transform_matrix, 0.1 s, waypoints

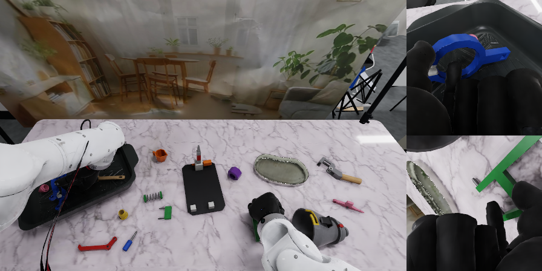R 369 -205 33, 1 -18 -98, -100 -2 0, 25, tips -17 -131 186, -2 -167 194, -24 -135 99, -2 -129 88, 10 -129 84. L 459 441 80, -54 84 -5, 37 18 -91, 25, tips -14 139 197, -1 166 188, -23 135 90, -9 132 79, 7 126 76. Camera 96 -11 705, 68 0 -73, 0 -100 1
right matrix: 0.022 -1.000 0.009 0.369 -0.984 -0.023 -0.179 -0.205 0.179 -0.005 -0.984 0.033; gripper: 0.025; thumb: -0.017 -0.131 0.186; index: -0.002 -0.167 0.194; middle: -0.024 -0.135 0.099; ring: -0.002 -0.129 0.088; little: 0.010 -0.129 0.084
left matrix: 0.758 0.366 -0.540 0.459 0.510 0.182 0.840 0.441 0.406 -0.912 -0.049 0.080; gripper: 0.025; thumb: -0.014 0.139 0.197; index: -0.001 0.166 0.188; middle: -0.023 0.135 0.090; ring: -0.009 0.132 0.079; little: 0.007 0.126 0.076

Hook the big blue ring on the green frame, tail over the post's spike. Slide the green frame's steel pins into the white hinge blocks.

right matrix: 0.023 -1.000 0.010 0.369 -0.984 -0.024 -0.179 -0.212 0.179 -0.005 -0.984 0.019; gripper: 0.028
left matrix: 0.761 0.361 -0.539 0.456 0.511 0.179 0.841 0.453 0.400 -0.915 -0.048 0.081; gripper: 0.029; thumb: -0.014 0.140 0.197; index: -0.001 0.166 0.187
